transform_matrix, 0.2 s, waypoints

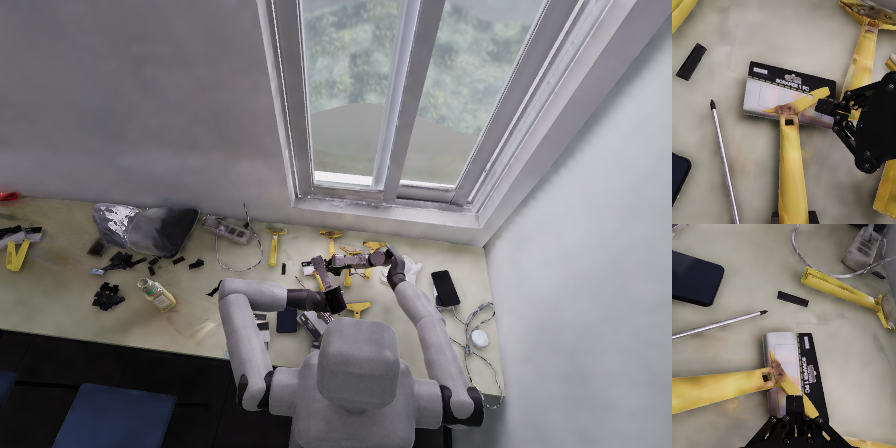R 520 127 31, 5 86 -51, 93 15 34, 0. L 401 108 25, 41 16 -90, 48 -88 7, 28. Camera -99 48 1328, 54 3 -84, 8 -100 1
right matrix: -0.363 0.931 0.050 0.520 0.492 0.146 0.858 0.127 0.791 0.336 -0.511 0.031; gripper: 0.000
left matrix: 0.775 0.478 0.414 0.401 0.457 -0.876 0.155 0.108 0.437 0.069 -0.897 0.025; gripper: 0.028

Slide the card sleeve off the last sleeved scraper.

right matrix: -0.362 0.931 0.045 0.518 0.493 0.150 0.857 0.127 0.791 0.332 -0.514 0.029
left matrix: 0.798 0.423 0.430 0.409 0.409 -0.903 0.130 0.119 0.444 0.072 -0.893 0.026; gripper: 0.000
